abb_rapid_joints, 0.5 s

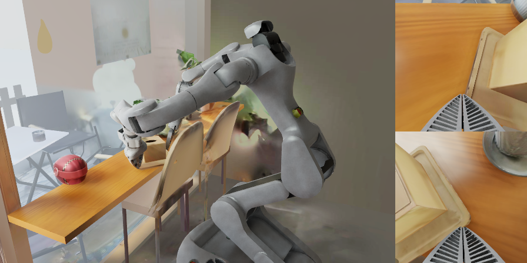R joints 44 -35 -121 -81 123 -43 -9, 556 -76 21, 13 31 -94, 47 -86 -22, 0. L joints 9 68 56 -104 -116 51 29, 520 188 22, 31 -36 -88, -18 -93 31, 0. Base. Camera -551 1203 728, 54 -77 -34, -82 -58 0
T_ROB_R: MoveAbsJ [43.9,-34.8,-121.4,-81.0,122.9,-43.4,-9.1], vmax, fine, tool0;
T_ROB_R: g_MoveTo 0.0;
T_ROB_L: MoveAbsJ [8.6,67.5,55.7,-103.9,-115.5,50.7,28.6], vmax, fine, tool0;
T_ROB_L: g_MoveTo 0.0;
Set_base [0.0,0.0,0.0];

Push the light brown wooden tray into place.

T_ROB_R: MoveAbsJ [43.5,-34.2,-121.0,-79.9,123.4,-43.2,-9.0], vmax, fine, tool0;
T_ROB_L: MoveAbsJ [9.4,68.3,55.5,-105.0,-116.2,49.5,29.3], vmax, fine, tool0;
